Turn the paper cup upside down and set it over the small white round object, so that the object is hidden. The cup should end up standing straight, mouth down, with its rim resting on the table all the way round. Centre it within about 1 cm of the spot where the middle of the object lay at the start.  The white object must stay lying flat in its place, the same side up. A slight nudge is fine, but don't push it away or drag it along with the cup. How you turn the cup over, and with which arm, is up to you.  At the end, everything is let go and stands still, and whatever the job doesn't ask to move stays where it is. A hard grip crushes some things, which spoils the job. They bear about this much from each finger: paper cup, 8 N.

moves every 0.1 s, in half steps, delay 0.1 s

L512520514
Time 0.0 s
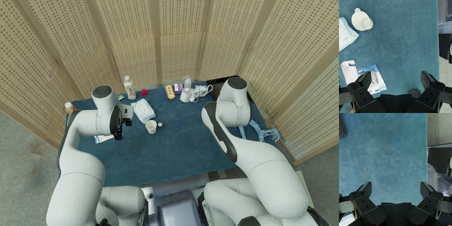C558 R558717366498600504507504400085e567636245 L436718357499600504504504400085e442636238

L523538531
L533556543
L532554545
L531550540498500498500
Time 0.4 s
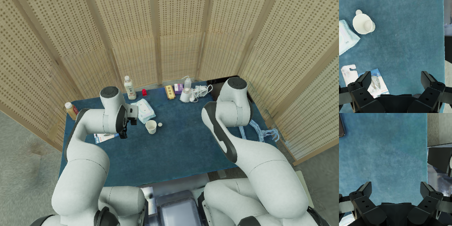C558 R558717366498600504507504400085e567636245 L441726363499600503504503400085e442633245

L533548541
L532550545
L532550545
L531552542
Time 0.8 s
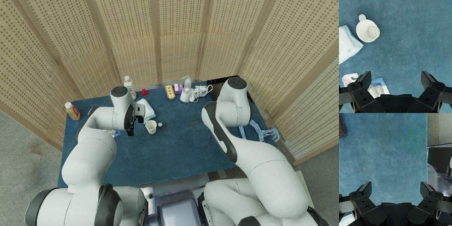C558 R558717366498600504507504400085e567636245 L447736371500600503503503400085e442629260

L531550542
L533550543498498500500
L520528526
L519530528
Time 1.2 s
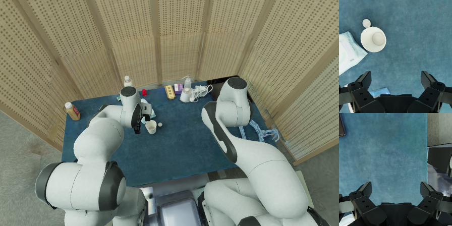C558 R558717366498600504507504400085e567636245 L453747379500600502504502400085e443627275

L522536533
L533556543
L532558545
L525544539
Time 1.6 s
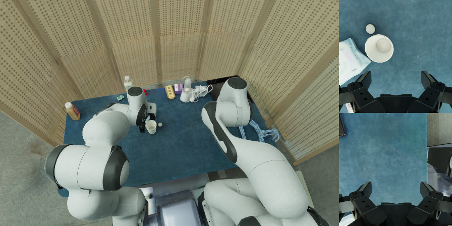C558 R558717366498600504507504400085e567636245 L458756386500600501504501400085e443629287

L520534532498500500500
L520530526
L511518518
L510514514
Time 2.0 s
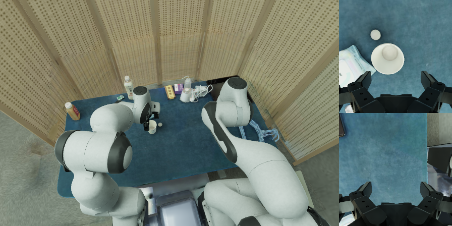C558 R558717366498600504507504400085e567636245 L462763391501600500504500400085e444631298

L510514512
L510516514
L508516512
L506510509
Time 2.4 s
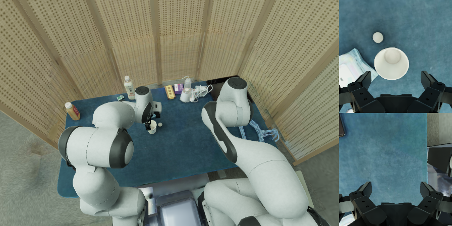C558 R558717366498600504507504400085e567636245 L464765393501600500504500400085e444632302

L506510509
L506512511
L506510511
L505506507
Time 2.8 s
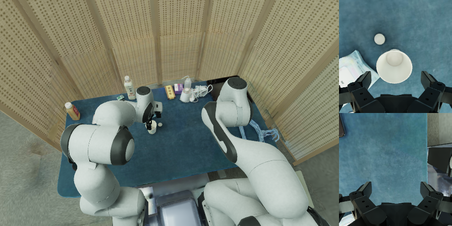C558 R558717366498600504507504400085e567636245 L465767395501600501504501400085e444633304

hold
hold
hold
L498512500
L498524502
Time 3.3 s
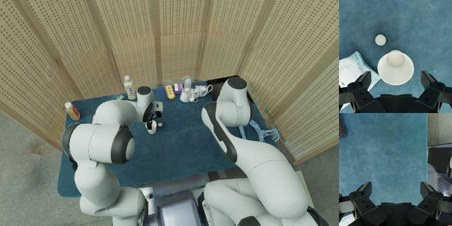C558 R558717366498600504507504400085e567636245 L466768396500600501504501400085e444634306

L500540502
L500544502
L500528502
L500522502
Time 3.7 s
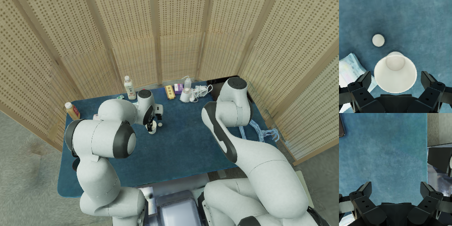C558 R558717366498600504507504400085e567636245 L466775396501600500504500400085e444636311

L500518502
L500526500
L500522502
L500510502
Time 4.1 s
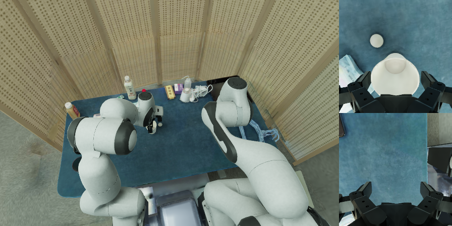C558 R558717366498600504507504400085e567636245 L466780396501600500504500400085e444638314

L500508502
L500512502
L500518502
L500516502
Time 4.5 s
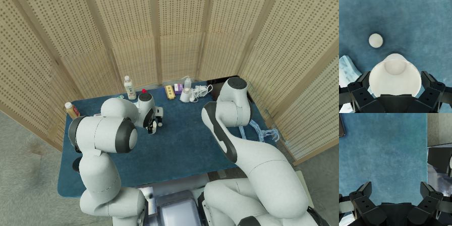C558 R558717366498600504507504400085e567636245 L466781396500600500504500400085e444639315

L502508502
hold
hold
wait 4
L500500500500500500483
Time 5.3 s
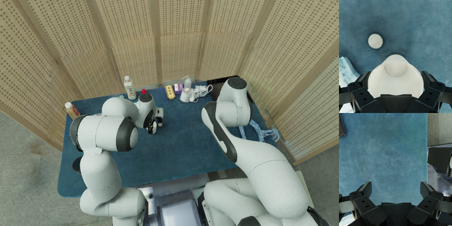C558 R558717366498600504507504400085e567636245 L466783396500600501504501400085e445640316

L498498500500500500483
L500500500500500500486
L500500500500500500495
L500484500
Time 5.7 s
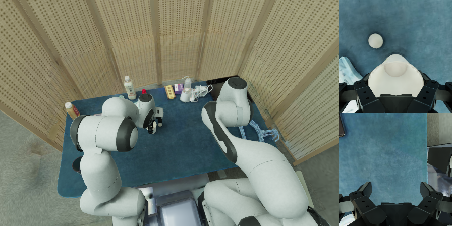C558 R558717366498600504507504400085e567636245 L466783396500600501504501400068e445639316

L500470500
L500446498
L501438496
L501446496
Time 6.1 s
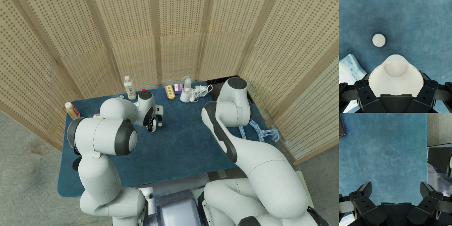C558 R558717366498600504507504400085e567636245 L466776396500600501504501400068e445637312

L499460496
L501482496
L500494498
hold
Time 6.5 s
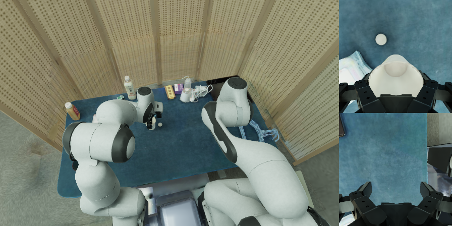C558 R558717366498600504507504400085e567636245 L465769396500600501504501400068e444634306

hold
hold
hold
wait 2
R482508507499500508500 L500496498502500490500
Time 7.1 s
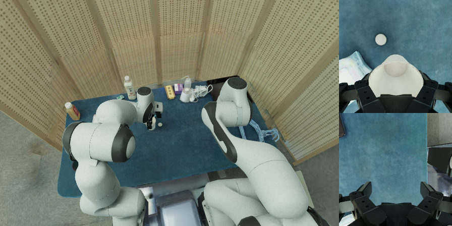C558 R558717366498600504507504400085e567636246 L465769396500600501504501400068e444634306

R464514516497498518500 L498490498504500480500
R446524526495496528500 L493484495508500471500
R441524532494496531500 L493480495508500467500
R457516520496498522500 L501486496506500477500
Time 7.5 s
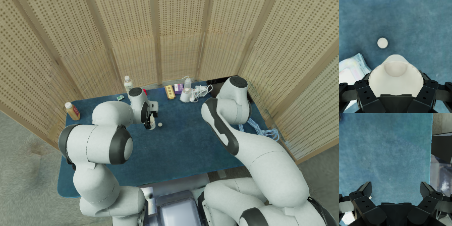C558 R550721369484599501508503400085e569634251 L465767396515599504505503400068e443633304

R457516520496498520500 L500488498506500477500
R447518523495498526500 L502484498508500471500
R455518522496498524500 L497486495507500475500
R459520525496498522500 L493486495504502476500
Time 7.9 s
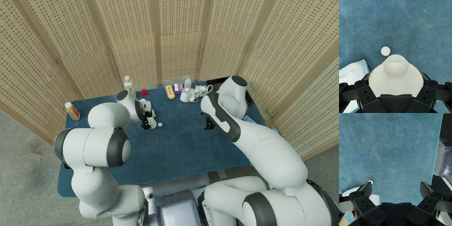C558 R540724373468595498509501400085e571631260 L464764396534594509506507400068e441632301

R447516523497496528500 L502482498507502473500
R454516520496496522500 L500484500506500477500
R459524525496498520500 L493486497506500477500
R447516525495498528500 L503484496506500471500
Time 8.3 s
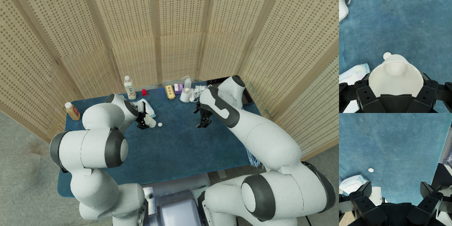C558 R531728377454589494511500401085e572628271 L463761395549587512507510401068e439632300

R456516520496498524500 L496484499507500475500
R459522525496498522500 L490484498506502477500
R447514525497498526500 L502482498507500473500
R456514518496498522500 L500486500506500477500
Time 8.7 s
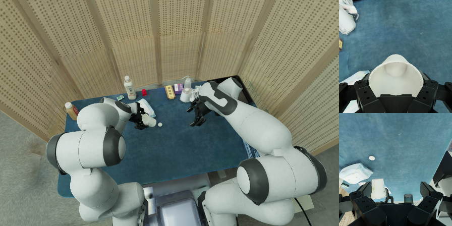C558 R523731381442581492512499401085e570628280 L463759395561577515509512401068e438631299

R459522523496496520500 L490490498506500477500
R446516526495496528500 L500484498506502471500
R455516522496498524500 L496486499504500476500
R459524525496498522500 L490488500506500477500
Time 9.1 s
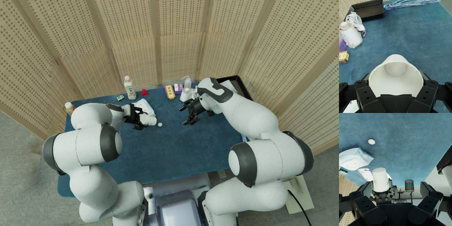C558 R511735386427567487515498401085e566628293 L462755394577561519512515402068e434632301

R449512523497498528500 L502482500507500473500
R457512520496498522500 L498486500504500476500
R457526524496498520500 L490490498506500477500
R447514525497498528500 L500480500508502471500
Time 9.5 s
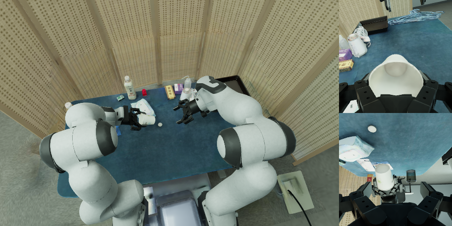C558 R502739390418555485517497401085e560631306 L461752394586547521515517403068e430634305

R456514520496498524500 L496486499504500476500
R457524522496496520500 L488490500504500478500
R445510520497496528500 L498480500507500473500
R454510516496498522500 L496486497506500477500
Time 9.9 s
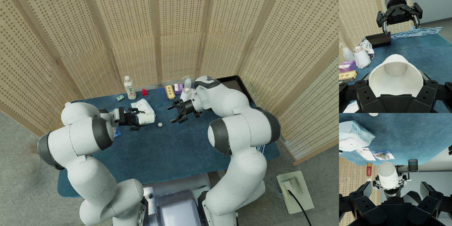C558 R492741394410539482519498402085e555636317 L460749393593529523518518403068e426637309

R455522512496498522500 L490494498506500477500
R445504510495498526500 L498480500507502473500
R450504507496498522500 L496484499504502476500
R458516504497498516500 L492496499503500486500
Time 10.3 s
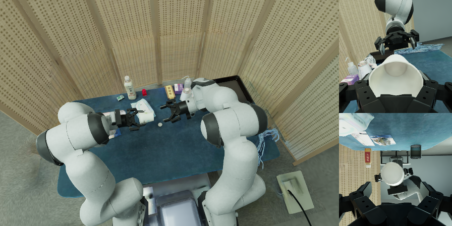C558 R481744395405522479521497402085e551642327 L459746393597510524522519404068e420640313

R464496499497500518500 L498492498502502488500
R462496499497498518500 L500492498502502488500
R468508498497498514500 L496498499502500490500
R481504503498500510500
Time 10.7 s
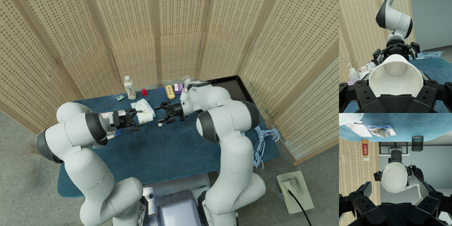C558 R473745395403511477523498403085e549647332 L458745393597501524523519405068e417643316

R487498502500500508500
R488496498500500508500
R482500497499500508500
R484504497499500506500
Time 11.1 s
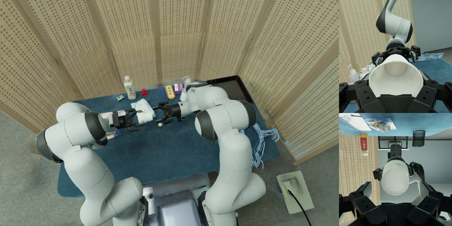C558 R470744395403505477523499403085e548649335 L458744393597500524524519405068e417644317

R486500497499498506500
R486498499499498508500
R490502500
R496504501
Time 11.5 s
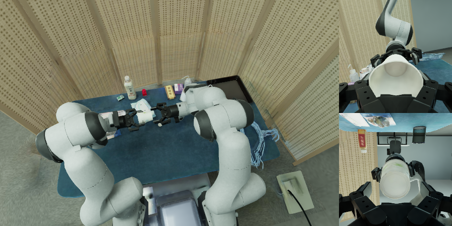C558 R467744394403500476524499403085e547651336 L458744393597500524524519405068e417644317

hold
hold
hold
hold
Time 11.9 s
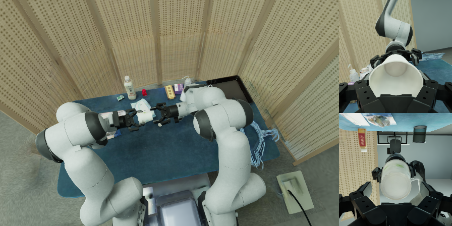C558 R467744394403500476524499403085e547652337 L458744393597500524524519405068e417644317

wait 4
R498502500500500500471
R494506499500500500471
R492506499500500500475
R492502500500500500485
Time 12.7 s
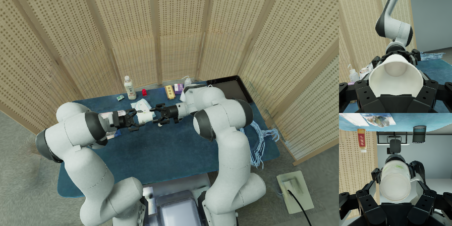C558 R466745394403500476524499403066e547652337 L458744393597500524524519405068e417644317

R488500500500500500495
R486500497
R486500497
R488500498
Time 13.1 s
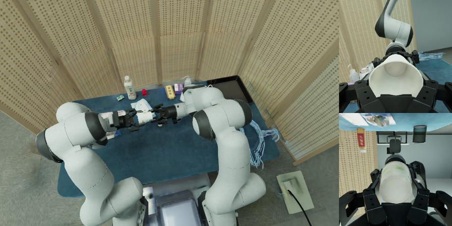C558 R464745393403499476524499403056e546652337 L458744393597500524524518405068e417644317

R488500498
R486500497
R484500497
R490500498
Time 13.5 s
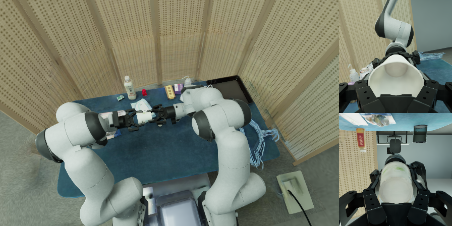C558 R462745393403499476524498403056e545652337 L458744393597500524524518405068e417644317

R496500499
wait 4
R494500499
R492500499
R492500499
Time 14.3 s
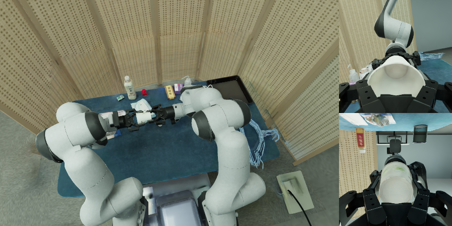C558 R461745393403499476524498403056e545652337 L458744393597500524524519405068e417644317

R496498501
hold
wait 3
R496500499 L500500500500500500517
L498500500500500500517
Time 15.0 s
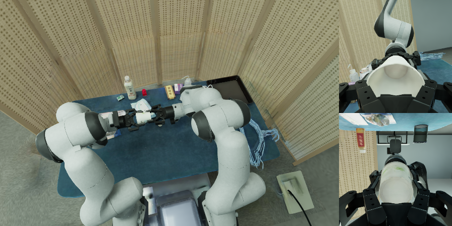C558 R460745393403500476524499403056e545652337 L458744393597500524524519405068e417644317

R506500501 L482500497500500500514
R519502506 L465500493500500500506
R531500508 L440500485
R532500504 L428500482
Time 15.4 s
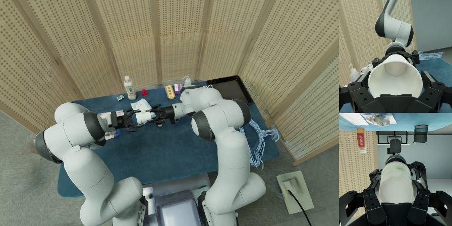C558 R461745393403500476524499403056e545652337 L454744392597500524524519405085e415644316

R526500503 L434500483
R522502502502500490500 L442500485
R522504502506500481500 L448500486
R523506506508500469500 L463500491
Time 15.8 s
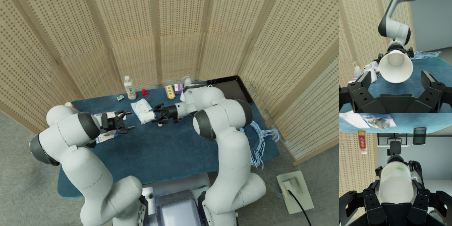C558 R465746394403501476524498403056e547652337 L443744389597500524524519405085e411645316

R525510507509500465500 L483500495
R525518509509500461500
R525522509507500463500
R520524512507500463500 L494502499
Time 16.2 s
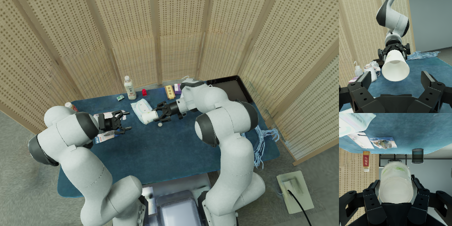C558 R470748397407530478523499403056e547645329 L439744388597500523523519405085e410646316

R518526512509500463500 L496500497
R516526513509500461500
R514524513509500461500
R514526515507500463500
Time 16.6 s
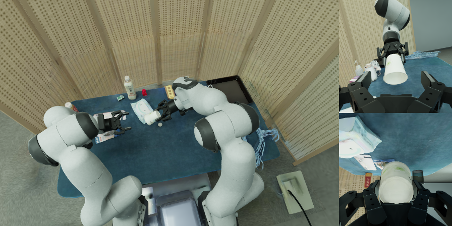C558 R473753399417552480523499403056e545642324 L439744388597500524524519405085e410646316

R514528515507500463500
R516530513507500461500
R514528513509500461500
R512528510509500463500
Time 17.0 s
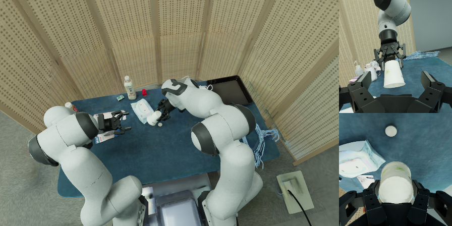C558 R475759402435574484522499402056e542641321 L439744388597500524523518405085e410646316

R514528511507500463500
R514532511507500461500
R512532510507500461500
R511530508509500461500
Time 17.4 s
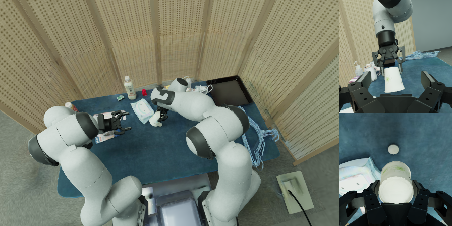C558 R477765404460591490522499402056e537642319 L439744388597500524523519405085e410646316

R513528507509500463500
R511518506504500476500
R509516504504500480500
R515514507504500480500
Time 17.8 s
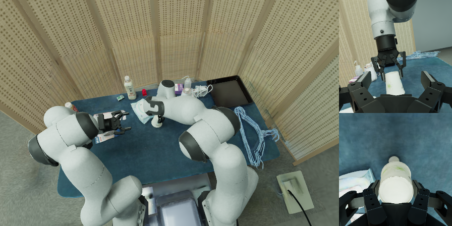C558 R477770405480598495522500403056e531644318 L439744388597500524523519405085e410646316

R509516504504500476500
R504514501503500482500
R511514506503502482500
R513514505504502480500
